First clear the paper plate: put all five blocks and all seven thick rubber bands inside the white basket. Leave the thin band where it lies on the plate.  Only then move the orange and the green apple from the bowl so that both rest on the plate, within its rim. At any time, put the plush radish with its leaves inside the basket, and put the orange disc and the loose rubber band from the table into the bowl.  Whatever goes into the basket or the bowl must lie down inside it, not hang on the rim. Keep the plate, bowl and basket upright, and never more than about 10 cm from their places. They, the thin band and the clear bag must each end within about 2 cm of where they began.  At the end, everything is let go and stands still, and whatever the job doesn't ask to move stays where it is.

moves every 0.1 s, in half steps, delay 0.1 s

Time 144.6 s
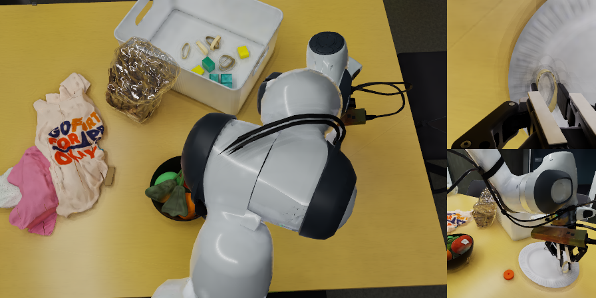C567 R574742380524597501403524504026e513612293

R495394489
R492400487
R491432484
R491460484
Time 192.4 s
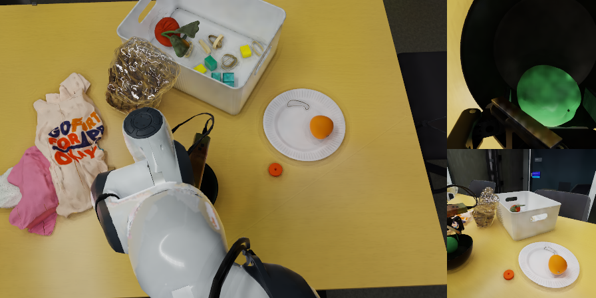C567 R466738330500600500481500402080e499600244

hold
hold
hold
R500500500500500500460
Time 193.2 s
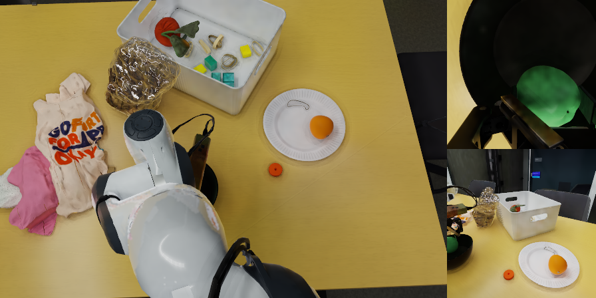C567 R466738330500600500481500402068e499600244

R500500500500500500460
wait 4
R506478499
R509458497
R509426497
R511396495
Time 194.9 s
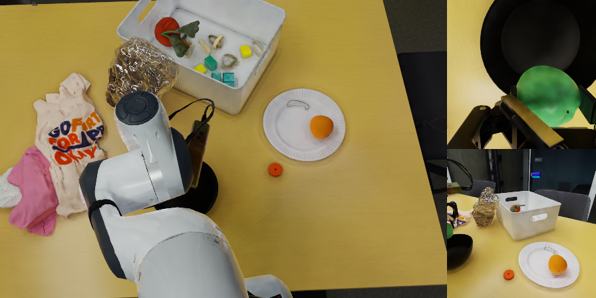C567 R466721330499600500480500402068e505603229

R509488501
R506492502
R503496502
hold
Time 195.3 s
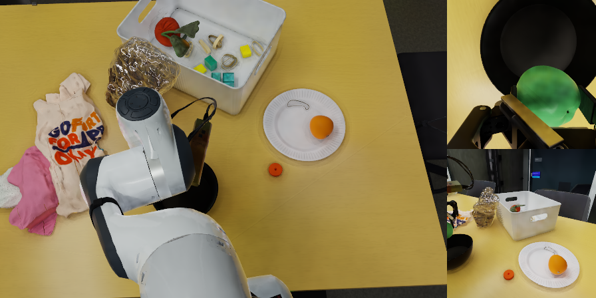C567 R467719330500600500481500402068e505603228

hold
hold
hold
R520490509
R540476520
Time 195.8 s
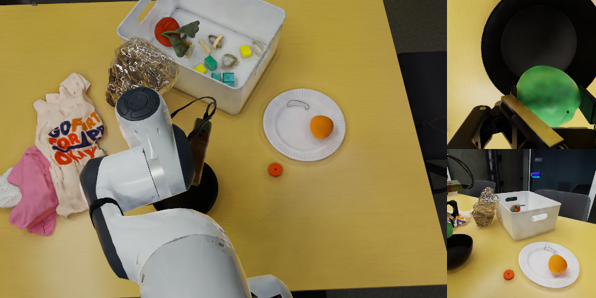C567 R468719330500600500481500402067e505603228

R579472540
R610474559
R634482571
R646492577
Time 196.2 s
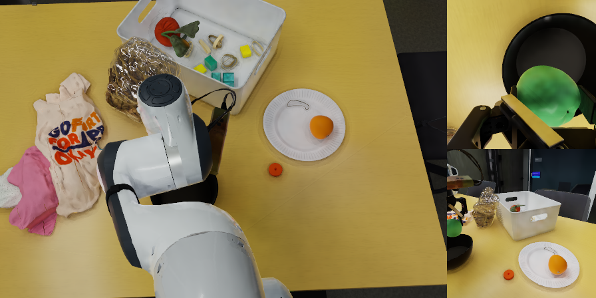C567 R482715337500600501480501402067e505603229

R648502581
R648508585496496499490
R646514591
R647516597
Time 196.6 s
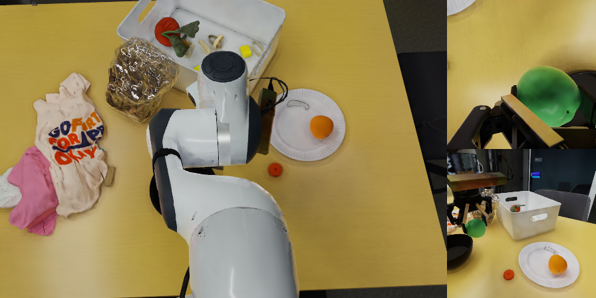C567 R509713348499600501481501402067e505601238

R647526600
R648534603
R644556605
R638574606
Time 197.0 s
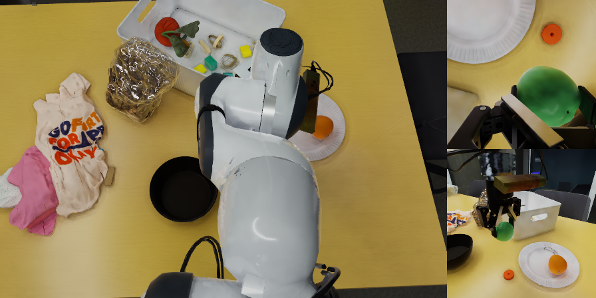C567 R529715358500600500481499402067e506600252

R612596595501498498490
R591610583
R559608565
R537600552
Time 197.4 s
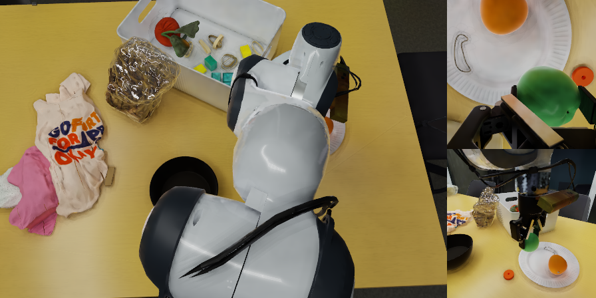C567 R546729367500600498482498402067e506603271

R518580541
R509564533
R503548527
R498538523
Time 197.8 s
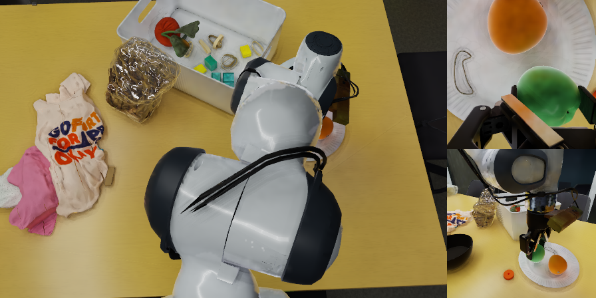C567 R548737369500600497483497402067e505605281

R497526522
R495520521
R495514521
R494512520507500500490
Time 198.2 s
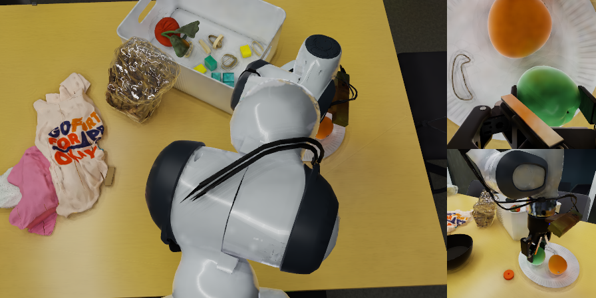C567 R548738369500600497483497402067e505606283

R494512520
R495514518
R495514514
R497512508
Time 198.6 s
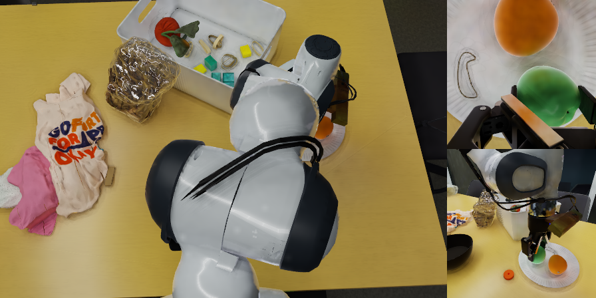C567 R548739371500600500483500401067e505606283

R498506503
hold
hold
R499496497
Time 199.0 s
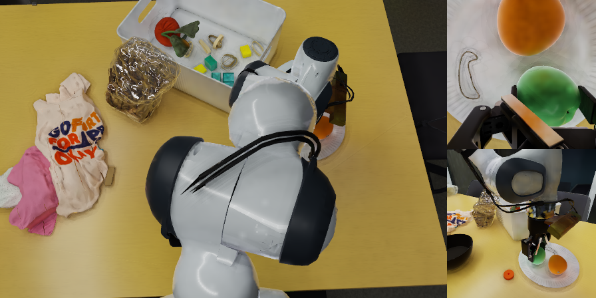C567 R548740372501600500483500401067e505607284

R499496497
R498496499
R498496499
R498496499
R498496499
R498496499
R498496499
R498496499499500502520
R497498498499500502520
R498500496499500502520
R498500496497500501513
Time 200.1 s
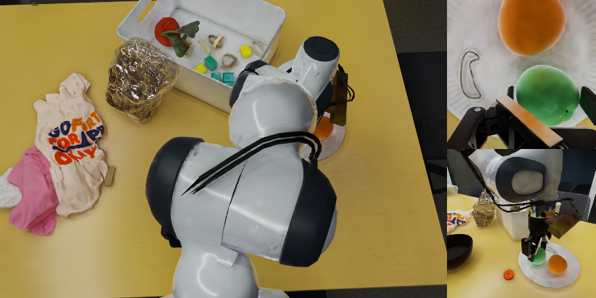C567 R548740372500600501483501401083e505607284

R498500496
R498500496
R498500496
hold
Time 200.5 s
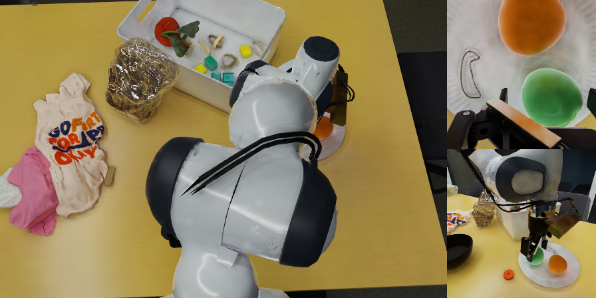C567 R547740372500600500483500401087e505607284

hold
hold
hold
hold
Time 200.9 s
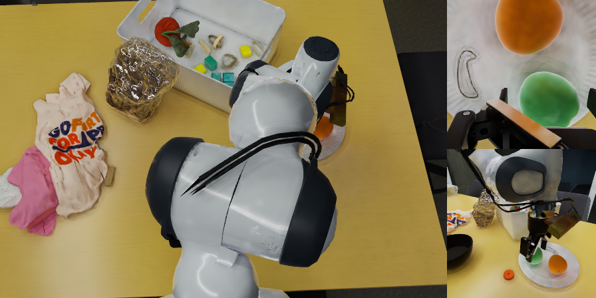C567 R547740371500600500483500401087e505607284

R502474501501514498500
R501450498501530498500
R499424494501554498500
R496406488500572500500
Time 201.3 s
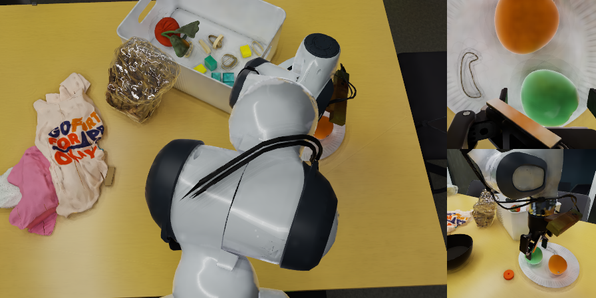C567 R547736372500600500472500404087e505606281

R492406480500582500500
R489412473500586500500
R483426464501588498500
R479438456501588498500
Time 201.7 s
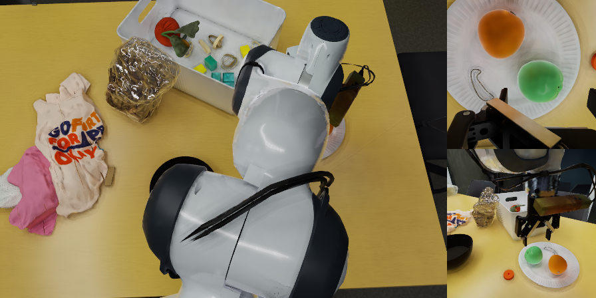C567 R547720369500600500432500427087e506602269

R471458443501588498500
R463472433500588500500
R459488423500588500500
R458498417500590500500
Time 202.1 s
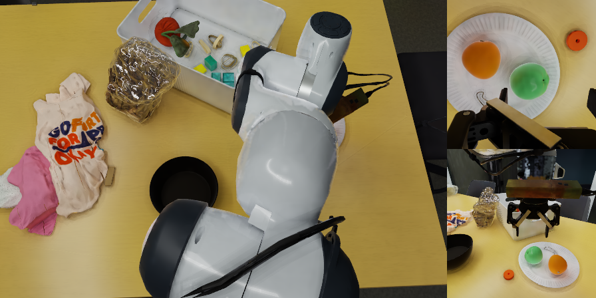C567 R544715362500600499409499458087e506601260

R458512410501588498500
R457522407501588498500
R463538421503576499500
R470552438504564498500
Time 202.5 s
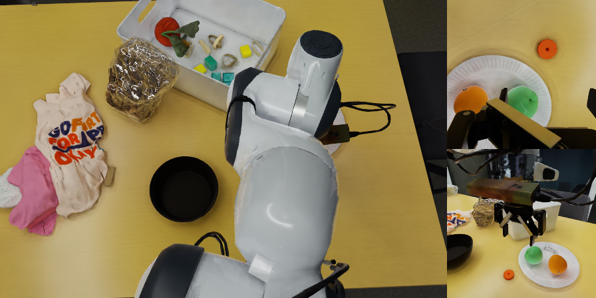C567 R538716350499600497400499499087e506600250

R483544464505540496500
R493534483505524496500
R498520496505512496500
R501512503507508497500
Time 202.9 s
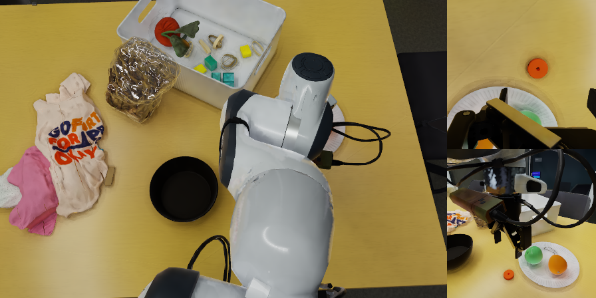C567 R536721345498600497401499515087e505600245

R501510506507506497500
R501510506507504497500
R501508503505502496500
R500506500
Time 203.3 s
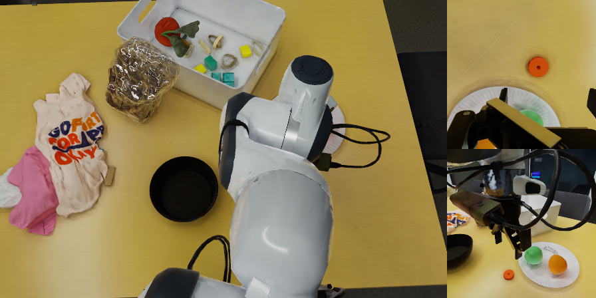C567 R536722345500600499401500517087e505600245

hold
hold
hold
hold
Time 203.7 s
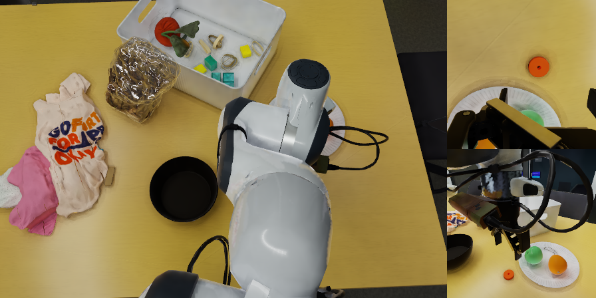C567 R536722345500600500401500517087e504600245

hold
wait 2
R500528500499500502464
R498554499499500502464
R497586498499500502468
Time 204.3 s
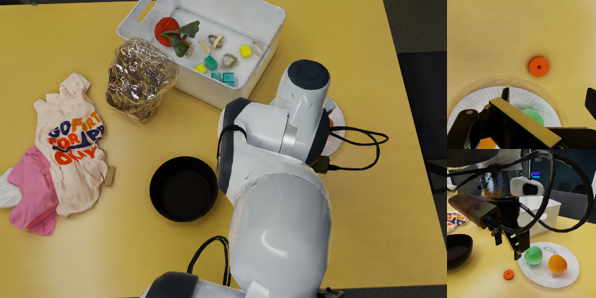C567 R536723345500600501401500517074e505600246

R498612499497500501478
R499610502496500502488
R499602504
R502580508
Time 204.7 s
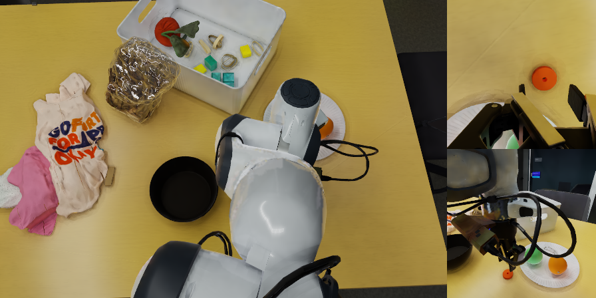C567 R535737344501600500402501518052e505600254

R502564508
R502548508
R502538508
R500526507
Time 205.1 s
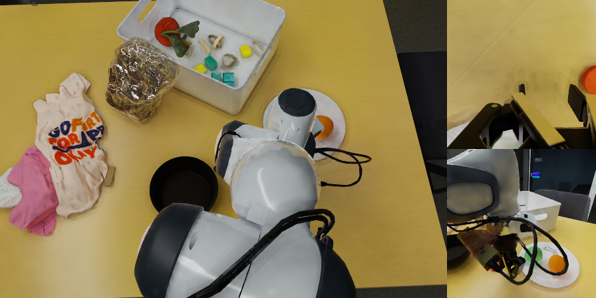C567 R535744344501600499402501518052e505601262

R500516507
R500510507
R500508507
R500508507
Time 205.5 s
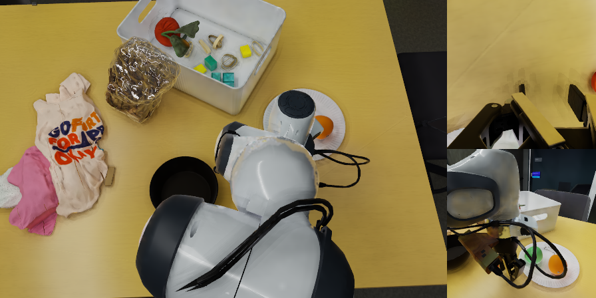C567 R535746344501600499402501518052e505601264

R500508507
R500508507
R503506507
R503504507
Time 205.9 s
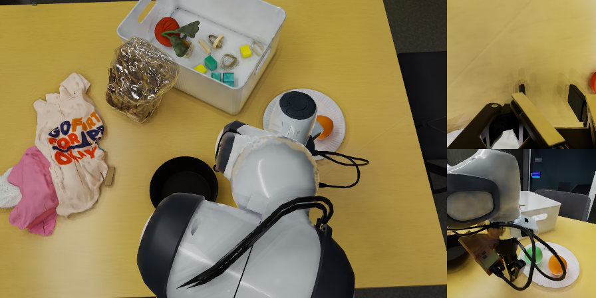C567 R535747344500600500401500517052e506601265

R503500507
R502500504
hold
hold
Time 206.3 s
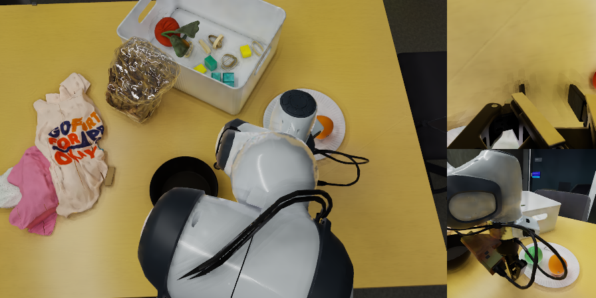C567 R535747345500600499401500517052e506601266

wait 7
R498476499
R498454499
R491434496
R483420493
R464426489
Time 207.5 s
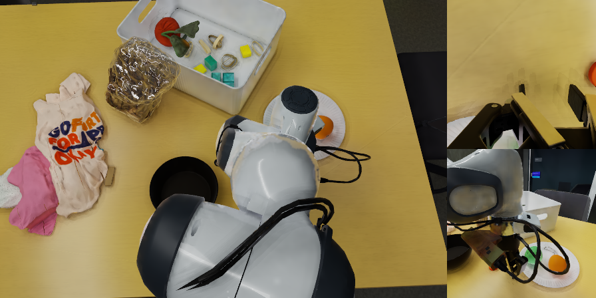C567 R535742346499600500401499516052e505601262

R446440487
R431462484
R422480480
R426504478
